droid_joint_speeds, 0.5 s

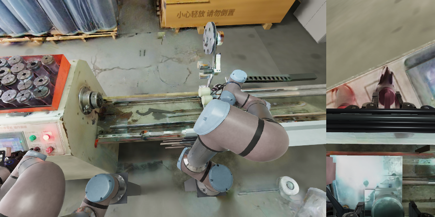R joints 55 -84 121 -127 -90 -34, 449 -429 247, 0 0 -100, 0 100 0, 66. L joints 159 -92 135 -152 -131 87, 196 669 331, 71 -1 -71, 30 91 29, 26. Camera -48 -7 1149, 49 -3 -87, -7 -100 0

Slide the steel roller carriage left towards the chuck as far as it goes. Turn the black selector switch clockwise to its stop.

[0.00, 0.00, 0.00, 0.00, 0.00, 0.00, 0.83, 0.00, 0.00, 0.01, -0.02, 0.00, 1.60, 0.89]
